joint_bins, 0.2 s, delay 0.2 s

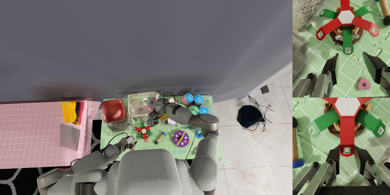R joints -12 66 -61 65 -7 2 -60, 373 -34 63, -21 24 -95, 76 65 0, 26. L joints 61 -37 33 -106 -33 23 -8, 260 97 93, 35 -42 -84, -76 -65 0, 41. Camera 69 -4 1486, 36 0 -93, -4 -100 -1

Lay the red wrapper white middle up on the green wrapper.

128 129 128 125 128 129 129 0 128 129 128 126 127 128 128 106
